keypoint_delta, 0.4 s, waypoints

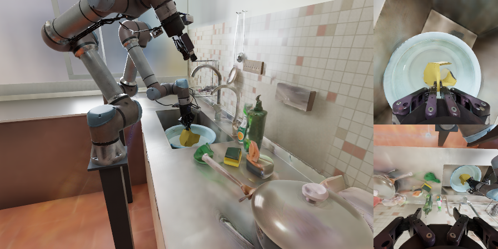R 18 66 833, 47 87 13, -29 2 96, 88. L 9 524 1197, 13 99 1, 77 -11 63, 9. Camera 701, 0 38 92, 100 0 0

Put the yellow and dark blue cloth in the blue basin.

L488547528494500495508498507
